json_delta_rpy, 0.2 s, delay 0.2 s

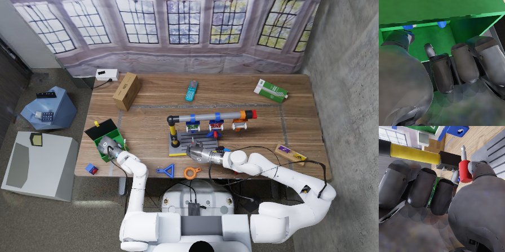R 420 31 180, 83 21 -52, 9 -96 -25, 16, tips -49 -148 236, -47 -173 236, -21 -141 139, -5 -146 136, 10 -155 126. L 491 510 68, 32 22 -92, 22 93 30, 23, tips -45 147 226, -45 178 226, -19 148 133, 3 148 132, 18 157 122. Camera -38 34 1387, 43 1 -90, -1 -100 -2

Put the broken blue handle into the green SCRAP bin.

{"right": {"grip": 0.00}, "left": {"position": {"x": -1.4, "y": -1.4, "z": 19.9}, "rotation": {"roll": -0.1, "pitch": 0.3, "yaw": -0.1}, "grip": 0.28}}
